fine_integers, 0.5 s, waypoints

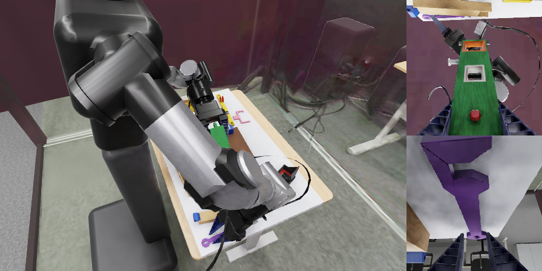R 125 -342 15, -60 2 -80, -3 -100 0, 30. L 246 -112 217, 0 -91 -41, 100 -1 1, 52. Camera -19 -605 821, 26 64 -72, 92 -38 0
12487,-34224,1510,-29679,371,9985,2952,24604,-11162,21705,15246,15030,-9719,5195

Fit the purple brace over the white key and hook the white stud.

12202,-34225,1391,-29672,349,10081,2896,24576,-11137,21661,15216,15152,-9731,1164
